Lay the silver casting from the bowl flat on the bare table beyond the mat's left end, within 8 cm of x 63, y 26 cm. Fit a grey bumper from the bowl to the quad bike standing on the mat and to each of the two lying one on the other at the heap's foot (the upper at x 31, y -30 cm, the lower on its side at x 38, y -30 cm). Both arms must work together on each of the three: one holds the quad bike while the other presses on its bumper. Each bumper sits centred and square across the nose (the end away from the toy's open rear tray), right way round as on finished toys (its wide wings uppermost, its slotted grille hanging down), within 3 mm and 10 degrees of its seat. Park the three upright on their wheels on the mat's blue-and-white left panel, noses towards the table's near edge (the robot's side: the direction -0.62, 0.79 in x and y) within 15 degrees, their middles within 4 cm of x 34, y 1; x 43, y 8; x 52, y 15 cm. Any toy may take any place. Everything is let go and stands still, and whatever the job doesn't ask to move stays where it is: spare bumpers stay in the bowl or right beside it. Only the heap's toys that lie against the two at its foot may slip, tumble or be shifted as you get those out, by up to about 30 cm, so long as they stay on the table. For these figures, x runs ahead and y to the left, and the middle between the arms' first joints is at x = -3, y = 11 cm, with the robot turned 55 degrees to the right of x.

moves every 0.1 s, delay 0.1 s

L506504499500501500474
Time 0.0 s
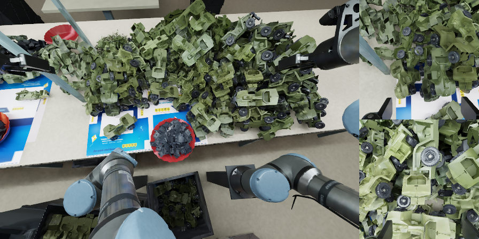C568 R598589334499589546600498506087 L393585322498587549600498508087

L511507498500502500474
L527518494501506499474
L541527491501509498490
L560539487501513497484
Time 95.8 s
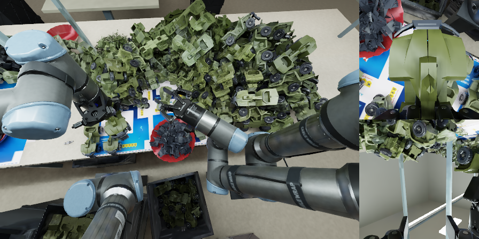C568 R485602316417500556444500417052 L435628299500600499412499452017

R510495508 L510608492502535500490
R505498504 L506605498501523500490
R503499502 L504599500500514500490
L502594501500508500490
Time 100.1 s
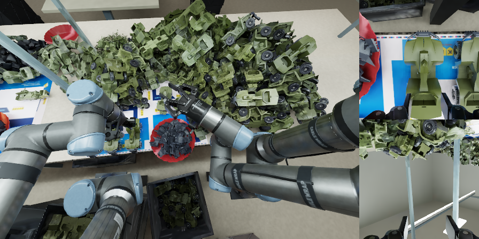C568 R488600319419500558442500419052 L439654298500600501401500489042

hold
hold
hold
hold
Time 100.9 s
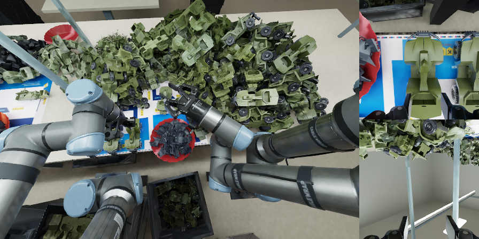C568 R488600319419500558442500419052 L439653298500600501401500489042

hold
hold
hold
hold
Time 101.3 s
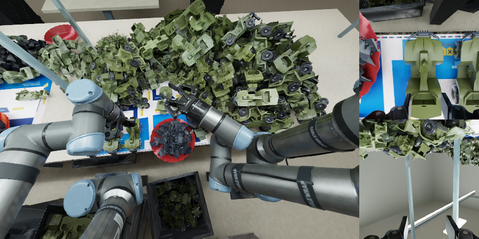C568 R488600319419500558442500419052 L439653298500600501401500489042

hold
hold
hold
hold
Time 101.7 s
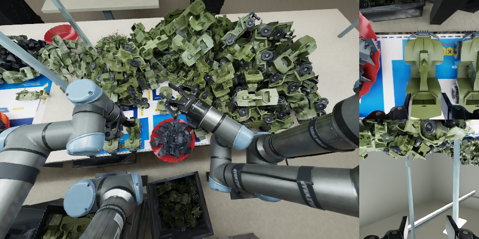C568 R488600319419500558442500419052 L439653298500600501401500489042

done
